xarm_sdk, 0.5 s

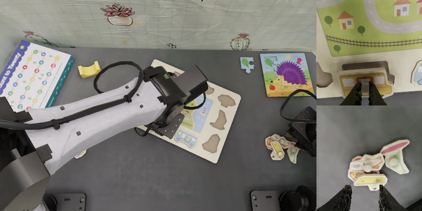R 161 -316 70, 0 1 -100, -76 -65 -1, 32. L 208 22 32, -1 0 -100, -53 -85 0, 10. Camera 82 33 627, 29 -2 -96, -1 -100 1
right.set_servo_cartesian([160.8, -316.3, 69.6, -179.6, 0.2, -49.7])
right.set_gripper_position(286)
left.set_servo_cartesian([207.5, 21.9, 31.8, 179.8, 0.7, -32.1])
left.set_gripper_position(91)

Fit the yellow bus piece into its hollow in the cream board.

right.set_servo_cartesian([161.6, -316.5, 60.0, -179.7, 0.3, -49.8])
right.set_gripper_position(288)
left.set_servo_cartesian([210.1, 16.5, 32.8, 179.7, -0.3, -32.1])
left.set_gripper_position(0)
